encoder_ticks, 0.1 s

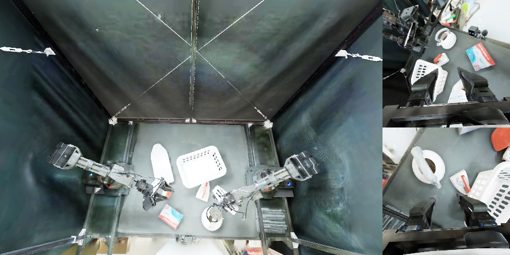R joints 23 -10 31 -2 55 -18, -128 -159 134, -7 23 -97, 73 67 11, 50. L joints -17 -26 45 4 18 38, -103 106 204, -23 -76 -60, -58 60 -55, 51. Camera -174 11 1146, 44 -1 -90, 2 -100 2
2309,1929,2397,2025,2672,1839,50,1853,1753,2560,2093,2251,2486,51

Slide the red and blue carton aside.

2279,2039,2259,1985,2803,1589,36,1773,1925,2373,2108,2447,2652,45
